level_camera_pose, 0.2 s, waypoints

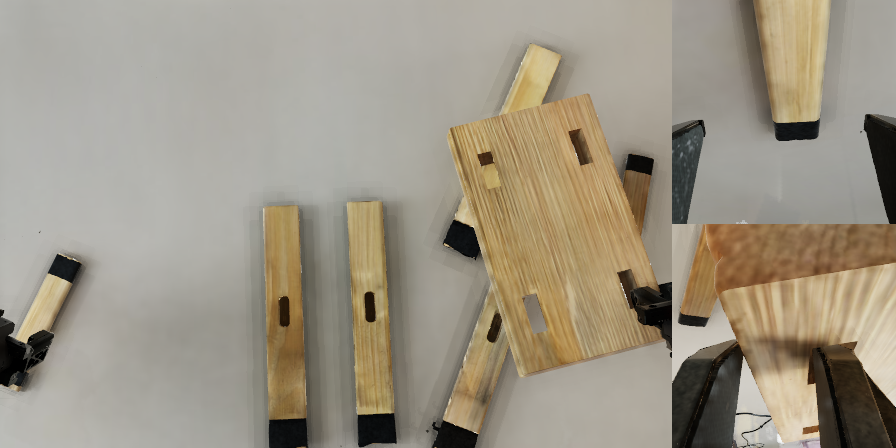R 270 823 179, -21 85 48, -97 -13 -21, 21. L -289 895 163, 18 89 41, -92 0 40, 48. Camera 948, 0 96 28, 100 0 0
R567706295479585548403487479021 L428724291518589541408500540048

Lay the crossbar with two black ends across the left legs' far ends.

R567706295478585548403487480000 L428730294517589543407500537049
